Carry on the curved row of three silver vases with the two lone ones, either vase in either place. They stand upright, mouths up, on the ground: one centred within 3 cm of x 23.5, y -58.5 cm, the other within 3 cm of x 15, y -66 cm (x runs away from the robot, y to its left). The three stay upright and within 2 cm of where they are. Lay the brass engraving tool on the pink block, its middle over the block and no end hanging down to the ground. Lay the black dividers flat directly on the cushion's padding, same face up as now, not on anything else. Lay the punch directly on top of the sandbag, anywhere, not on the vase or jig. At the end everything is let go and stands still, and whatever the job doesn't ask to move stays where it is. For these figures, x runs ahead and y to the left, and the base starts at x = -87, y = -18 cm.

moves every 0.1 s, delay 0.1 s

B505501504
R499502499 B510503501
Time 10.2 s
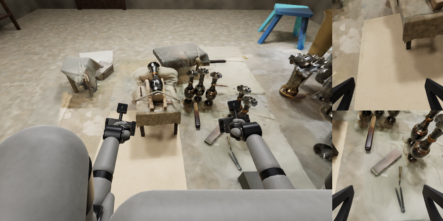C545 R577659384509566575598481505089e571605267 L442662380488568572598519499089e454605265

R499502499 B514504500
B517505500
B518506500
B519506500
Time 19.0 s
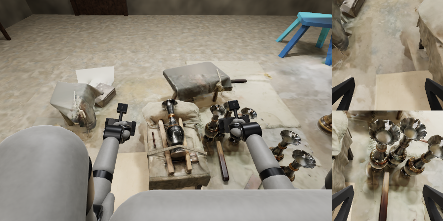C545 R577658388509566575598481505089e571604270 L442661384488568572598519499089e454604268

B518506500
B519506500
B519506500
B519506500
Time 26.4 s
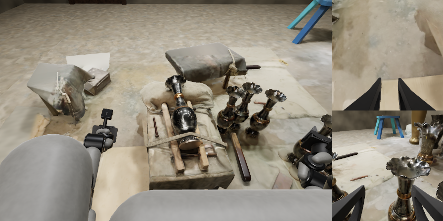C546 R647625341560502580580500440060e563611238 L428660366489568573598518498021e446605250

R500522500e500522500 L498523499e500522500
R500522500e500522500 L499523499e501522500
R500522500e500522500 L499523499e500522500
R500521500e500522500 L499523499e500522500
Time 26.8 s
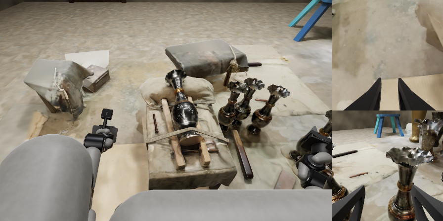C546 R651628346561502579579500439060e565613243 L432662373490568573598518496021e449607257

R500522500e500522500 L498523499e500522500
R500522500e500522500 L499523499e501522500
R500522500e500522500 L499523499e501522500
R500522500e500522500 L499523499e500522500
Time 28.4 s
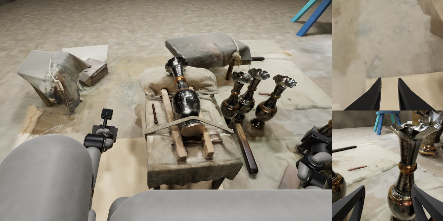C547 R652625347560502580580500440060e568611244 L433660372489567573598519498021e451605256

R500504499e500506499 L499507499e500506500
R500506499e500506500 L498507498e500506500
R500503499e500504500 L498505498e500504499
R500502499e500503499 L499504498e500503500
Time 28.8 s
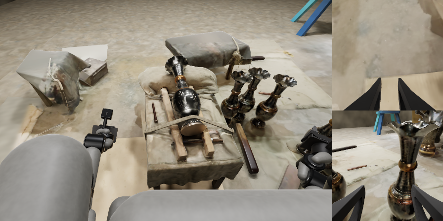C547 R652625347560502580580500440060e568611244 L433660372489567573598519498021e451605256

Re500503499 L499504498e500503500
R500502499e500503500 L498503499e500503500
R500502499e500503500 L498503498e500503500
R500502500 L499503499
L499502499
L499502499
hold
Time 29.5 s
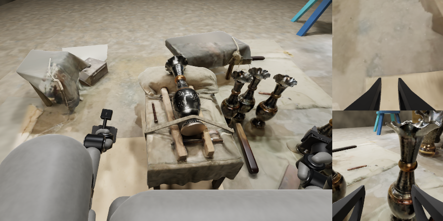C547 R652625347560502580580500440060e568611245 L432660372489568573598519498021e451605256

hold
R513501506501504499500
R526502512501508499500
R540499520501513499500
R548493524501515499500
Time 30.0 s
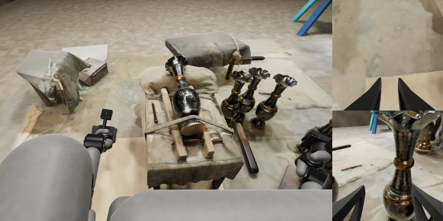C547 R658628350565503576576500435060e570609251 L432660372489568573598519498021e451605256

R544490525501511498500e521478557
R536488523502507498500e519476549
R526492521502503499500
R520496521
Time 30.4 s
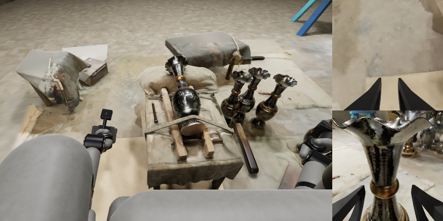C547 R674627357576502565565500424060e578602270 L432660372489568573598519498021e451605256

R515493512500500499460
R509491505501500499460
R502494502501500499460
R502496501501500499460
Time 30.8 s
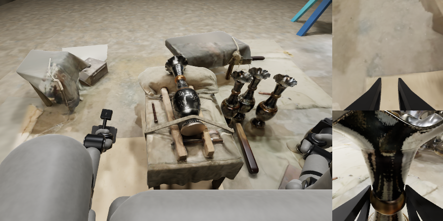C547 R678628361576502565565500424043e583596276 L432660372489568573598519498021e451605256

R502496501501500499460
R502495501501500499460
R500489504
R497485507
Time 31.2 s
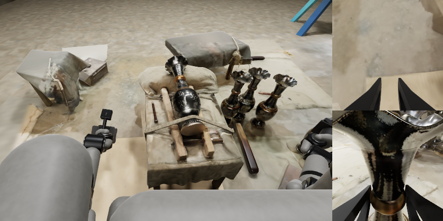C547 R678628361576503565565500424043e582596276 L432660372489568573598519498021e451605256

R495480508e486504504
R494480508e484503507
R497487505
R497490506
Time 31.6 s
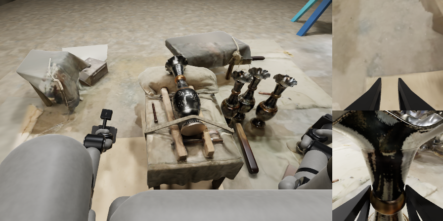C546 R671623359578503563563500422043e572597275 L427660372490568573598519497021e444605256

R500492503
R500492503
R500493503
R500493503
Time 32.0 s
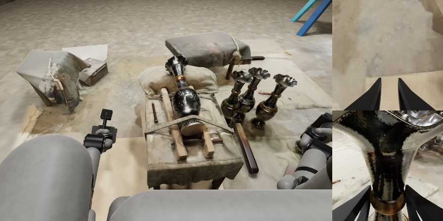C546 R671622360577503563563500423043e572597275 L427660372490568573598519497021e444605256

R500494502
R500496502
R500498502
hold
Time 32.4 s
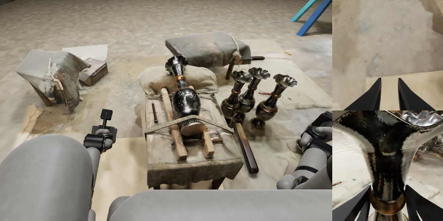C546 R671621361577502564564500423043e572597275 L427660372490568573598519497021e444605256

hold
hold
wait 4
R493500510500495500490
R485500520500490500490
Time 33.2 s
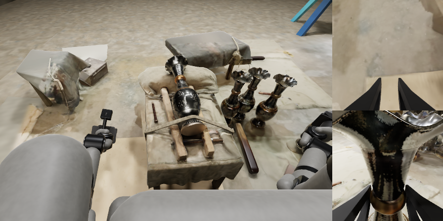C546 R670621361577502564564500423043e572597276 L427660372490568573598519497021e444605256

R476500532500485500490
R472500536500483500490
R472499537500482500490
R474497537501482500490
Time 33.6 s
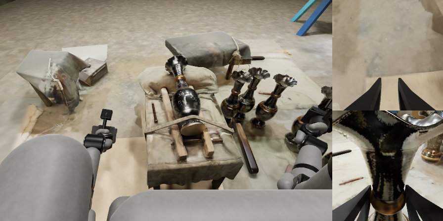C546 R659622376558503581581499442043e573596277 L427660372490568573598519497021e444605256

R482500528501487500490
R488504519501491500490
R495508509501496500490
R500511503
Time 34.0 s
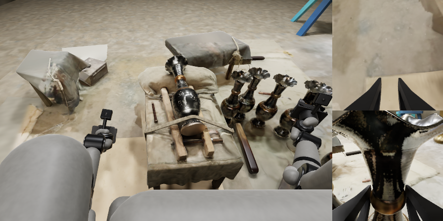C546 R652624384546502589589499454043e576592281 L427660372490568573598519497021e444605256

R502505501500500501517
R502498502501500501517
R502494502502500500516
R500507498
